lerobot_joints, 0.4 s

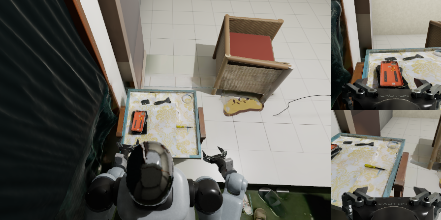R joints -108 81 73 136 13 -34 -47, 295 -315 169, 78 23 -58, 27 -96 -2, 101. L joints 104 -73 -27 -131 -12 15 -7, 376 191 139, 93 -11 -36, -12 -99 0, 101. Camera -92 -42 1332, 49 1 -87, 2 -100 0
{"right_j1.pos": -107.6, "right_j2.pos": 81.5, "right_j3.pos": 72.8, "right_j4.pos": 136.3, "right_j5.pos": 12.6, "right_j6.pos": -34.2, "right_j7.pos": -47.1, "right_grip.pos": 100, "left_j1.pos": 103.8, "left_j2.pos": -73.5, "left_j3.pos": -26.9, "left_j4.pos": -131.5, "left_j5.pos": -12.1, "left_j6.pos": 14.6, "left_j7.pos": -6.9, "left_grip.pos": 100}

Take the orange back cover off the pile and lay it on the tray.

{"right_j1.pos": -107.6, "right_j2.pos": 81.5, "right_j3.pos": 72.8, "right_j4.pos": 136.3, "right_j5.pos": 12.6, "right_j6.pos": -34.2, "right_j7.pos": -47.1, "right_grip.pos": 100, "left_j1.pos": 91.1, "left_j2.pos": -73.5, "left_j3.pos": -22.7, "left_j4.pos": -126.6, "left_j5.pos": -14.7, "left_j6.pos": 25.0, "left_j7.pos": -11.0, "left_grip.pos": 100}
